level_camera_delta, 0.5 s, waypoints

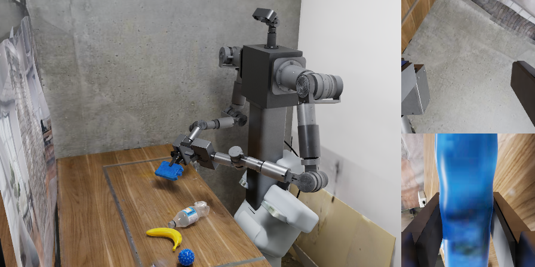R -145 876 1912, -50 50 -71, 28 87 41, 24. L -71 729 1789, -81 1 58, -29 -87 -39, 59. Camera 989, 0 34 94, 100 0 0

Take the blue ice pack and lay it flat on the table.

R505530505501501500486 L500498490498502500501
